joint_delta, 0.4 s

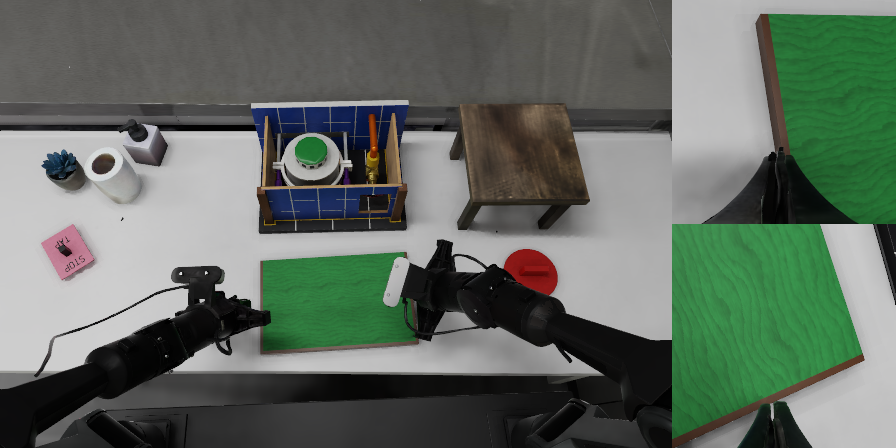R joints 33 84 -32 3 15 -44, 240 -135 67, 34 27 -90, 92 -30 26, 0. L joints -35 80 -16 35 -5 -67, 216 157 58, 45 -32 -83, -11 -95 31, 0. Camera 3 5 849, 42 -1 -91, -2 -100 0

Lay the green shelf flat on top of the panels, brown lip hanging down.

R477485543667449550500
